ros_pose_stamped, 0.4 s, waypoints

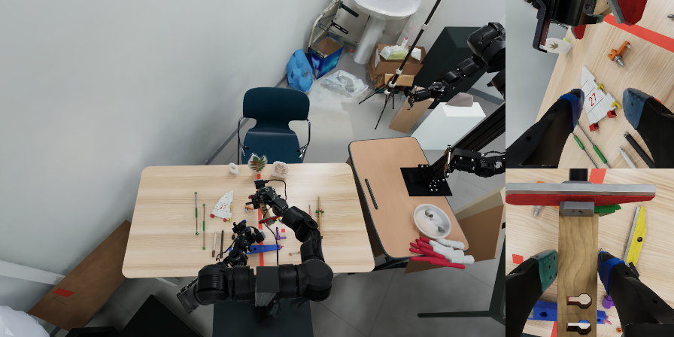R 392 -24 123, 19 8 -98, 23 -97 -3, 32. L 271 53 180, 85 -18 -50, -53 -40 -75, 34. Camera -97 46 1329, 49 -3 -87, -4 -100 1
right_pose: {position: {x: 0.3920, y: -0.0244, z: 0.1231}, orientation: {x: -0.988, y: -0.116, z: -0.101, w: 0.026}}
right_gripper: {position: 0.0319}
left_pose: {position: {x: 0.2709, y: 0.0532, z: 0.1797}, orientation: {x: -0.700, y: 0.509, z: -0.458, w: 0.204}}
left_gripper: {position: 0.0343}

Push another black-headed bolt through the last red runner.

right_pose: {position: {x: 0.3921, y: -0.0244, z: 0.1232}, orientation: {x: -0.988, y: -0.116, z: -0.102, w: 0.026}}
right_gripper: {position: 0.0000}
left_pose: {position: {x: 0.2765, y: 0.1008, z: 0.1398}, orientation: {x: -0.840, y: 0.367, z: -0.370, w: 0.150}}
left_gripper: {position: 0.0345}
